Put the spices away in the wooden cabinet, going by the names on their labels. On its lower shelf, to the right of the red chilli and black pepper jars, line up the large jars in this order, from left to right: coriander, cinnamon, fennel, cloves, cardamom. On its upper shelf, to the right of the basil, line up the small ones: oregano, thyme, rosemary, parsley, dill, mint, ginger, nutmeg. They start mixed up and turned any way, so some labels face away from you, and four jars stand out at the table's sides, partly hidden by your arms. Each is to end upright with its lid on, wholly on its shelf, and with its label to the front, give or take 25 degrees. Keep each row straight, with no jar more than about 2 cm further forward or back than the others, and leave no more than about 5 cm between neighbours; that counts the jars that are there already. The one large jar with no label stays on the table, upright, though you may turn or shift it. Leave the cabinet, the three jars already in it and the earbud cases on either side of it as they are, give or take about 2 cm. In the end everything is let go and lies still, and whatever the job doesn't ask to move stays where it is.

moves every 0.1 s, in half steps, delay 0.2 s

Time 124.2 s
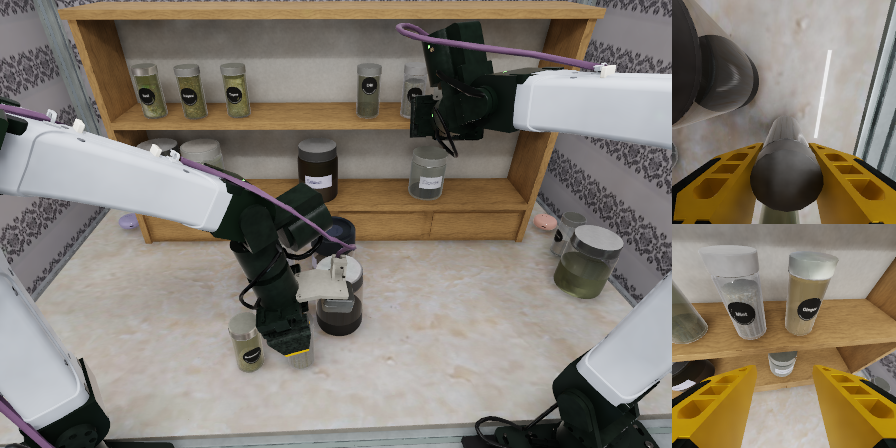C534 R549559414516539591599494486056 L488619345525597504513500401042

R511470491507502509500 L482454484495498507490
R511468491509502509500 L495440492500498500490
R513466491509504509500 L506444501
R513466491509504507500 L506452503505500493490
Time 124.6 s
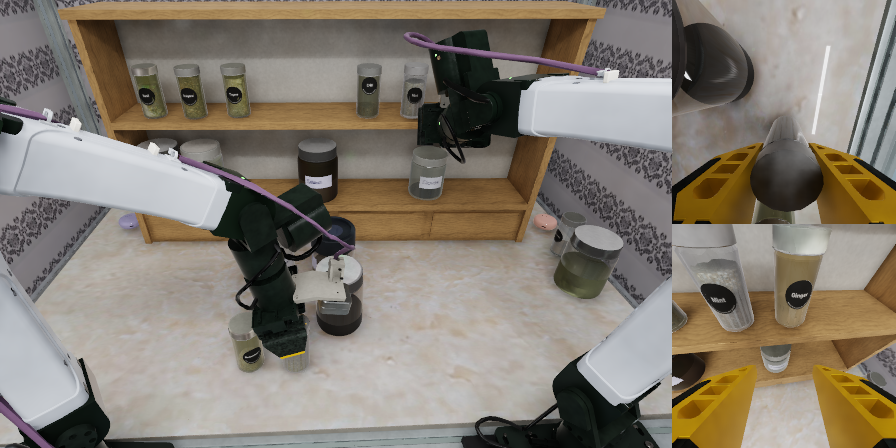C534 R551562413516542589599493485056 L487619344522597502513499401042

R513470491509504507500 L504462504504500496490
R509476493507504505500 L502466502
R506488497502502504500 L504466504504500496490
L504468504506500495490
